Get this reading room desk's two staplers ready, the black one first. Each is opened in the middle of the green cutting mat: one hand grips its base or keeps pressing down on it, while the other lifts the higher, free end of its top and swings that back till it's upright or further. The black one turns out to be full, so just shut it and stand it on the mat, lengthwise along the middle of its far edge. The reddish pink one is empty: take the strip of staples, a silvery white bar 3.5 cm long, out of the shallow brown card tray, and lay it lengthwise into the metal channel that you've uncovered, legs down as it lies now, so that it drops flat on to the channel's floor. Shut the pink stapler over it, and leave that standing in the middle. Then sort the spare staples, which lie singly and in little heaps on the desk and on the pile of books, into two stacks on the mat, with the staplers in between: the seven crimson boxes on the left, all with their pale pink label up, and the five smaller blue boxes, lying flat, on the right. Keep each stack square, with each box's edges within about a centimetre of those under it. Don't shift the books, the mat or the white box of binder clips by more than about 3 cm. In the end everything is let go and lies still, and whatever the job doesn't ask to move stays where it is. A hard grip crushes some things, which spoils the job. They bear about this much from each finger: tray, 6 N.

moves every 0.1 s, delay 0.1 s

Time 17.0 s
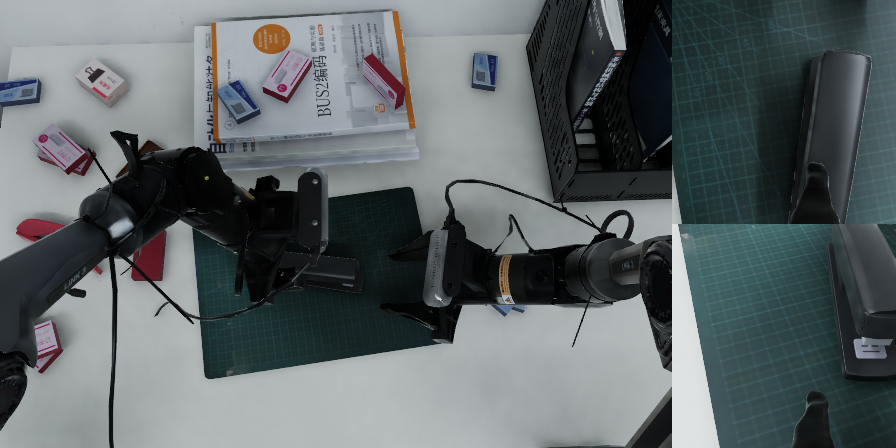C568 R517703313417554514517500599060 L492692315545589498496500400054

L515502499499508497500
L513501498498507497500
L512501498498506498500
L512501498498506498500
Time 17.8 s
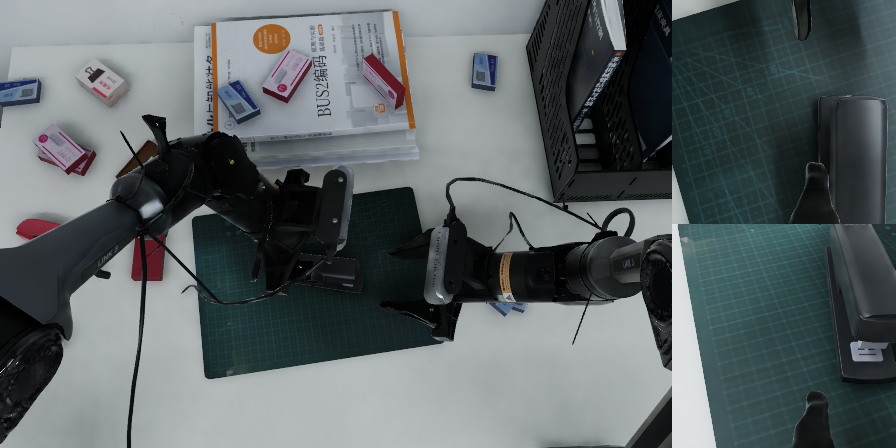C568 R517703313417554514516500599060 L498693317548588494485501401054

L505499496
L504499496
L503499496
L503500497
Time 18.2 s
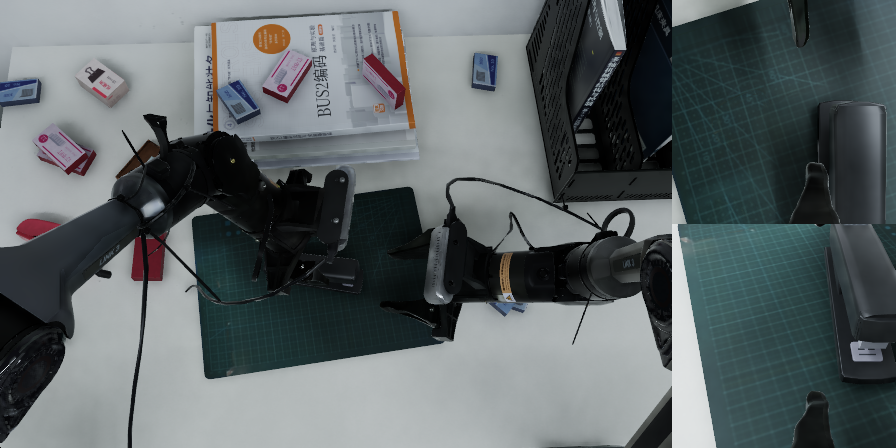C568 R517703313417554514516500599060 L498693317548587493484501401054

L502500498
hold
hold
hold
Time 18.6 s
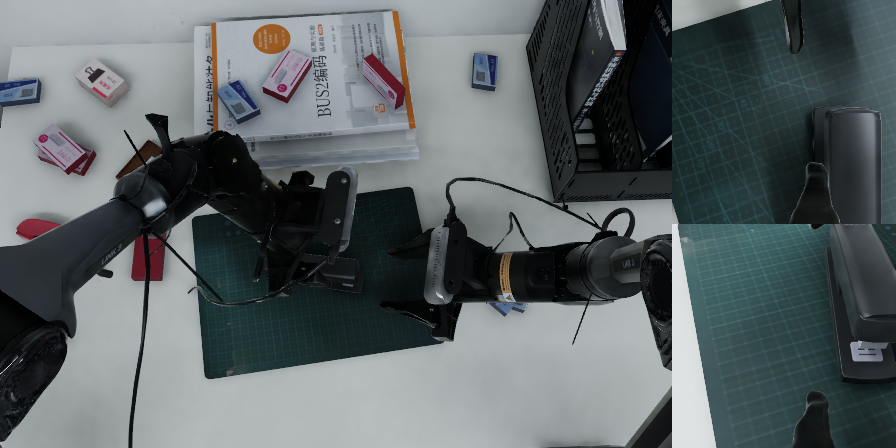C568 R517703313417554514516500599060 L499693316549587492484500401054

hold
R492505502 L506508500
R484509505 L512516500
R479512506 L515520501
R480512507 L514519504
R483512507 L511516505
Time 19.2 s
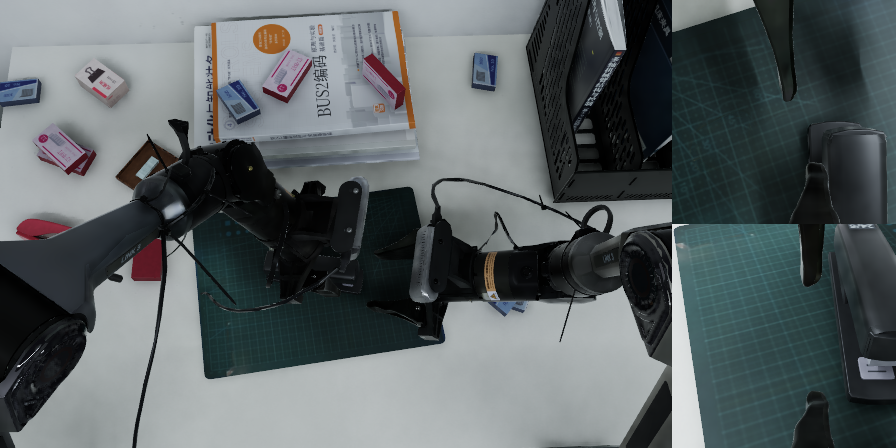C568 R511706314416553513516502599060 L503699315548587489482498402054

R490509505 L507510504
R492508504 L505507503
R493508503 L504506503
R493508503 L504506503
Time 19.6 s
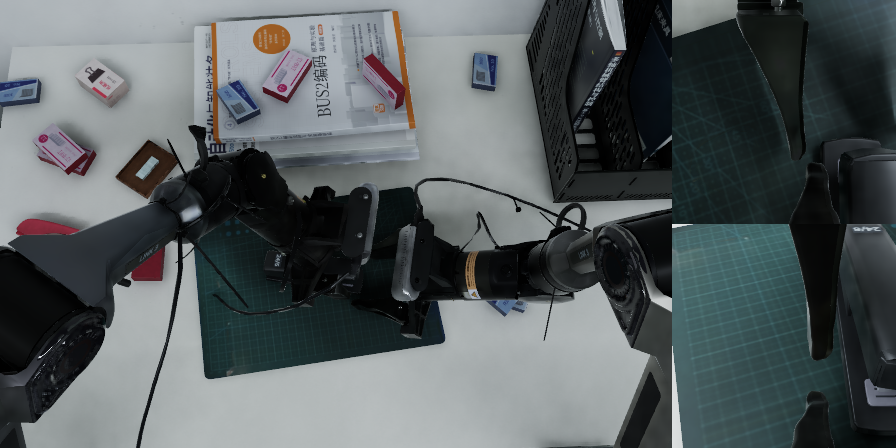C568 R508708315416553513516502599060 L505702315549587490483498402054

R493507503 L503506503
R494506503 L503505503
R494507503 L502503503
R494507502 L501501503
